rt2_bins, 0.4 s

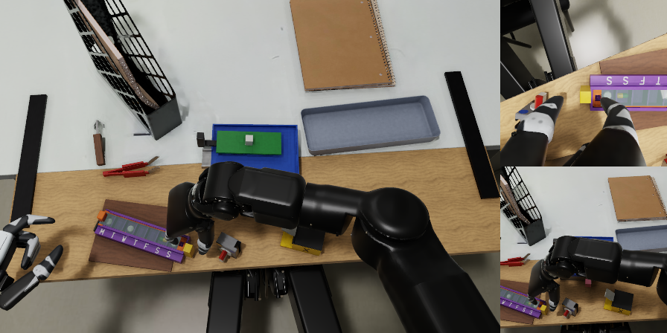R 352 162 58, -16 5 -99, 32 95 -1, 42, tips 9 40 211, 14 95 203, -3 54 137, -25 64 135, -47 75 135. L 348 369 149, 43 -89 15, 90 43 -3, 43, tips 6 43 187, 16 137 185, 25 88 133, 47 95 126, 69 106 120. Camera 119 51 891, 42 0 -91, -1 -100 0

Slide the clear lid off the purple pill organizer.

0 127 128 128 128 128 129 156 128 128 128 128 128 128 128 128 128 128 128 128 128 128 128 138 124 127 180 133 113 147 128 128 128 128 128 128 128 128 128 128 128 128 128 128 128
